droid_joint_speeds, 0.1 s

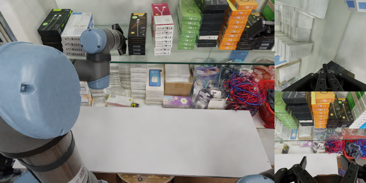R joints -71 -53 -111 -78 81 16, 377 -361 177, 49 0 -87, 0 -100 0, 88. L joints -94 -97 -123 7 81 -107, 616 86 22, 82 -21 -54, 58 24 78, 0. Camera -111 -7 518, 65 4 -76, 3 -100 -2

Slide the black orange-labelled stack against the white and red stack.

[0.00, 0.00, 0.00, 0.00, 0.00, 0.00, 0.00, -0.02, -0.12, 0.11, 0.04, -0.02, -0.01, 1.00]
